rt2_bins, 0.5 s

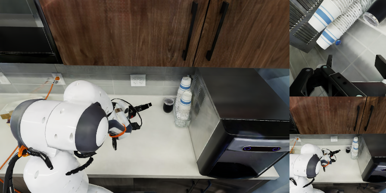R 538 -243 289, 60 -77 -20, 47 54 -70, 74. Camera -150 -208 1004, 73 -2 -68, -1 -100 2

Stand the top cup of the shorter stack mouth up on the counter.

0 138 90 130 132 82 117 46
